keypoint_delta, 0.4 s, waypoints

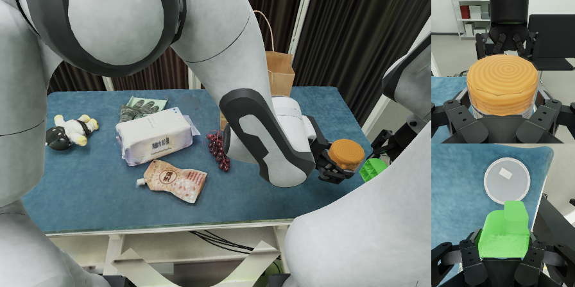R 452 589 440, -25 97 -4, 16 0 -99, 58. L 339 548 439, 93 34 11, 12 0 -99, 82. Camera 692, 2 75 67, 100 -2 0

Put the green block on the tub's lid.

R532498498504500490490500523 L534510490498500513501499490
